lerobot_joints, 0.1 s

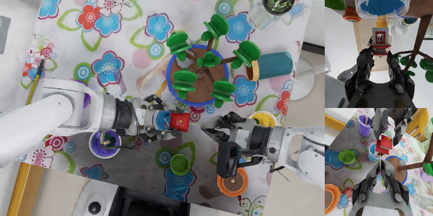R joints -8 -36 -30 -102 -69 -14 -23, 310 -40 129, 1 90 -45, 90 19 40, 2. L joints 71 -43 -44 -107 -120 38 6, 305 25 164, 11 -92 -38, 99 12 -1, 36. Camera 281 65 849, 6 0 -100, 24 -97 2
{"right_j1.pos": -8.0, "right_j2.pos": -36.4, "right_j3.pos": -29.8, "right_j4.pos": -101.6, "right_j5.pos": -69.2, "right_j6.pos": -14.2, "right_j7.pos": -22.6, "right_grip.pos": 2, "left_j1.pos": 70.9, "left_j2.pos": -42.8, "left_j3.pos": -44.2, "left_j4.pos": -107.2, "left_j5.pos": -120.4, "left_j6.pos": 38.2, "left_j7.pos": 5.8, "left_grip.pos": 30}

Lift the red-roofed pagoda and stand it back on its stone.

{"right_j1.pos": -7.1, "right_j2.pos": -33.0, "right_j3.pos": -30.4, "right_j4.pos": -101.2, "right_j5.pos": -71.0, "right_j6.pos": -14.8, "right_j7.pos": -25.6, "right_grip.pos": 0, "left_j1.pos": 70.9, "left_j2.pos": -42.8, "left_j3.pos": -44.2, "left_j4.pos": -107.2, "left_j5.pos": -120.4, "left_j6.pos": 38.2, "left_j7.pos": 5.8, "left_grip.pos": 21}
